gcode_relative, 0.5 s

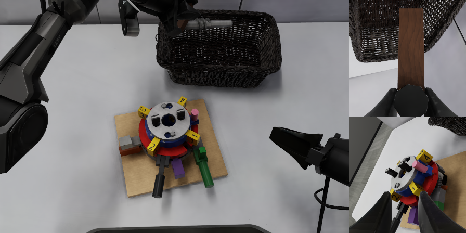R 235 -173 207, 58 77 -26, 40 -54 -74, 23. L 496 -31 237, 34 -67 -66, 94 18 29, 20. Camera -9 9 698, 50 -1 -87, -1 -100 1

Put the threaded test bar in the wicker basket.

T1 G91 G1 X0.0 Y0.0 Z0.0 A0.0 B0.0 C0.0 S23.6
T2 G91 G1 X14.7 Y1.9 Z-27.0 A-3.2 B5.5 C4.8 S0.0
